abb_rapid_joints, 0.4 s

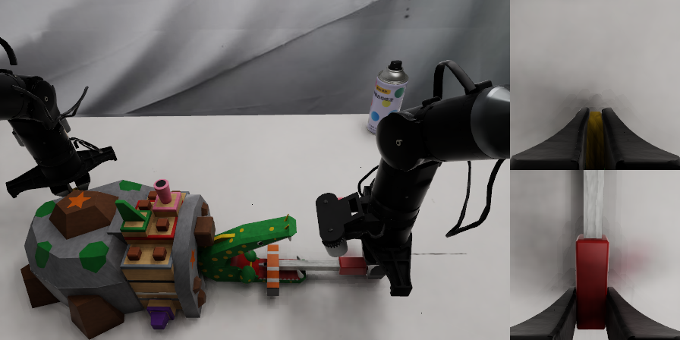R joints 24 108 -64 1 50 -65, 296 -164 28, -3 0 -100, 100 -3 -3, 20. L joints 0 126 -88 6 51 -35, 447 328 35, 13 11 -99, 54 -84 -3, 10. Camera 27 -15 471, 73 4 -68, 0 -100 -5
T_ROB_R: MoveAbsJ [23.6,108.0,-63.5,1.1,49.8,-65.3], vmax, fine, tool0;
T_ROB_R: g_MoveTo 19.8;
T_ROB_L: MoveAbsJ [-0.4,126.2,-88.3,6.0,51.4,-35.2], vmax, fine, tool0;
T_ROB_L: g_MoveTo 9.8;

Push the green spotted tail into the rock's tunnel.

T_ROB_R: MoveAbsJ [25.9,109.6,-66.5,1.4,50.6,-63.2], vmax, fine, tool0;
T_ROB_R: g_MoveTo 8.1;
T_ROB_L: MoveAbsJ [1.5,129.8,-95.2,5.4,53.7,-33.4], vmax, fine, tool0;
T_ROB_L: g_MoveTo 0.0;
